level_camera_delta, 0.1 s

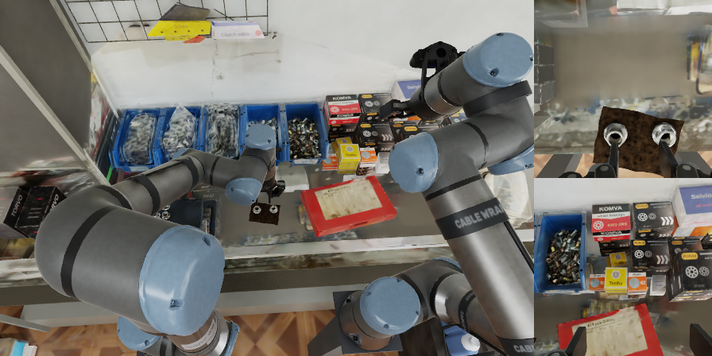R 319 554 523, -1 88 47, 100 0 2, 87. L -19 897 496, 1 100 -1, 100 0 5, 38. Camera 964, -1 84 54, 100 1 0

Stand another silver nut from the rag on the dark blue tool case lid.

L536514496500500500501
